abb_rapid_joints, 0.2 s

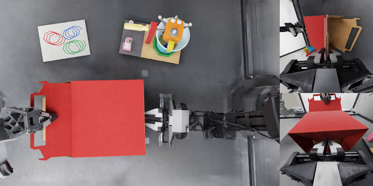R joints 11 19 60 16 -65 -5, -28 -55 63, 5 96 -27, 100 -5 1, 0. L joints -15 -36 60 37 26 45, -19 169 156, 9 -72 -69, -3 69 -73, 4. Camera 1 -9 867, 6 -7 -100, -2 -100 7
T_ROB_R: MoveAbsJ [10.8,18.9,60.4,16.0,-64.7,-5.1], vmax, fine, tool0;
T_ROB_R: g_MoveTo 0.0;
T_ROB_L: MoveAbsJ [-14.7,-35.8,59.9,36.8,25.6,44.6], vmax, fine, tool0;
T_ROB_L: g_MoveTo 3.6;

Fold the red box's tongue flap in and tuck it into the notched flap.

T_ROB_R: MoveAbsJ [10.3,18.8,62.4,14.6,-66.9,-4.0], vmax, fine, tool0;
T_ROB_L: MoveAbsJ [-14.9,-35.3,60.4,36.4,26.1,44.5], vmax, fine, tool0;
T_ROB_L: g_MoveTo 0.0;
